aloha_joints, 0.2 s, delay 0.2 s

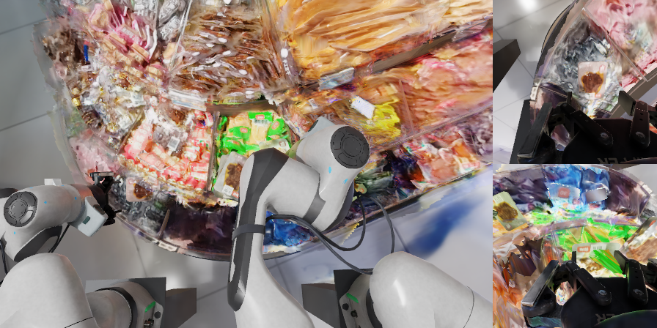R joints -38 -74 87 -163 98 110 -35, 317 -90 982, 17 20 -96, -19 97 17, 65. L joints -67 -63 133 -156 120 152 48, 302 366 814, 25 -23 -94, 97 0 26, 78. Camera 78 9 1852, 28 -1 -96, -4 -100 0
[-1.172, -1.099, 2.321, -2.721, 2.088, 2.648, 0.837, 0.89, -0.656, -1.284, 1.514, -2.844, 1.702, 1.926, -0.606, 0.74]

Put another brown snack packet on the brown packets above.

[-1.172, -1.099, 2.321, -2.721, 2.088, 2.648, 0.837, 0.89, -0.595, -1.304, 1.472, -2.854, 1.661, 1.935, -0.541, 0.73]
